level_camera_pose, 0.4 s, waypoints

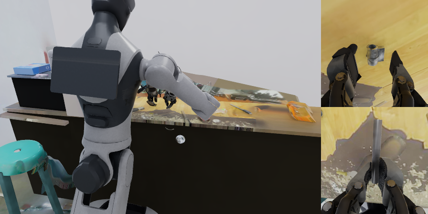R 54 496 1250, -9 90 42, 89 26 -38, 10. L -56 527 1392, 4 98 22, 56 -20 80, 46. Camera 554, 0 37 93, 100 1 0
R514624563491590542589526462010 L486632598504598522556480580046

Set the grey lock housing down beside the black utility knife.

R514624563491590542589526462000 L486635599504598522556480580045
